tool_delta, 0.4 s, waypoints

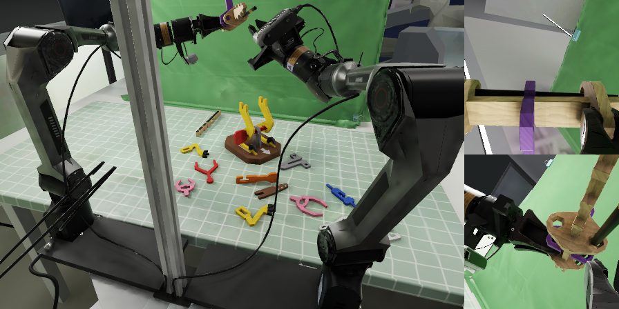R 55 118 719, -57 -29 77, 75 -57 34, 15. L -29 128 839, 97 -12 22, -18 28 94, 8. Camera 531, 0 54 84, 100 0 0

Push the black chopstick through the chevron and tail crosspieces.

R453571452470474497500 L358469449498455478492
